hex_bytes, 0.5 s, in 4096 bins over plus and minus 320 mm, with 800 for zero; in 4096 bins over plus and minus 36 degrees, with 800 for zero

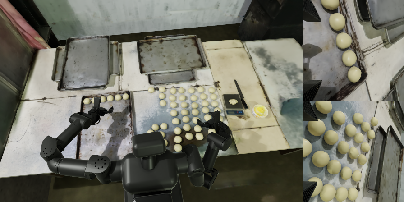R 376 1208 538, -38 57 73, 88 0 47, 108. L -387 1233 637, 16 69 71, 97 1 -23, 108. Camera 1347, -1 88 48, 100 1 0

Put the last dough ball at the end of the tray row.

80080080080080080000076875B71392E83F6D7000
